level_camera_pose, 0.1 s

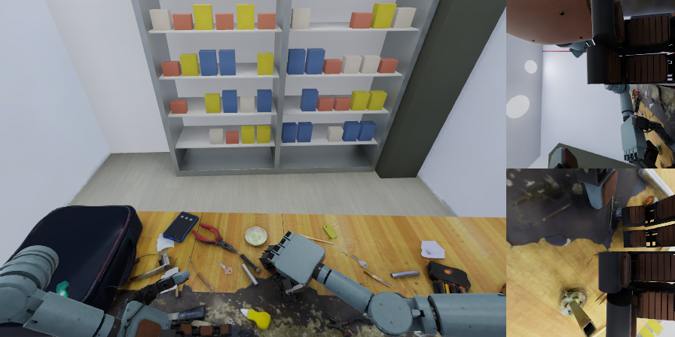R 70 651 354, 6 100 4, 42 1 -91, 28, tips -73 -77 105, -74 -111 111, -53 -126 111, -14 -81 61, 5 -92 52. L -103 477 199, 76 -61 23, 65 66 -39, 146, tips -82 47 121, -118 210 87, -92 222 82, -12 82 61, 8 92 53. Base. Camera 664, 0 61 79, 100 0 0
R517663339506600504542501409028t500500500i500500500m500500500r500500500l500500500 L474619300576439523565566461146t500500500i500500500m500500500r500500500l500500500 B500500500

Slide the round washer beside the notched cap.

R516663336506600503530501405029 L474619300576439523565566461147t501500500
